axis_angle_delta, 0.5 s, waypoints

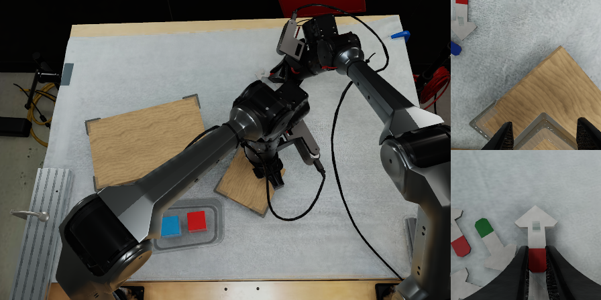R 517 -60 34, 22 59 -78, 95 -32 3, 12. L 271 -9 104, 0 -6 -100, -92 -38 3, 44. Camera 18 48 837, 36 2 -93, -1 -100 -2

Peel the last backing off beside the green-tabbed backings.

right position: -0.3 1.0 -0.7; rotation: 0.60 0.17 0.78 2.4; gripper: 0.0
left position: -1.4 -0.7 -0.9; rotation: 0.42 -0.09 -0.90 6.2; gripper: 0.0
